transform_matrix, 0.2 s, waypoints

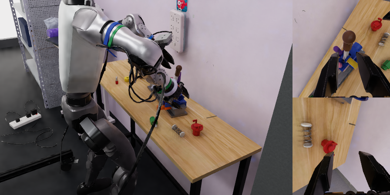R 295 -156 125, 66 12 -74, 69 31 66, 42. L 307 -3 206, 61 -42 -67, -71 -67 -22, 28. Camera -87 -875 585, 28 83 -48, 95 -32 0
right matrix: -0.310 0.685 0.659 0.295 0.942 0.313 0.117 -0.156 -0.126 0.658 -0.743 0.125; gripper: 0.042
left matrix: 0.352 -0.711 0.609 0.307 -0.612 -0.667 -0.425 -0.003 0.708 -0.223 -0.670 0.206; gripper: 0.028

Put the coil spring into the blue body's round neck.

right matrix: -0.254 0.893 0.371 0.288 0.964 0.265 0.022 -0.175 -0.078 0.363 -0.929 0.098; gripper: 0.034
left matrix: 0.354 -0.712 0.607 0.307 -0.612 -0.667 -0.426 -0.003 0.708 -0.221 -0.671 0.206
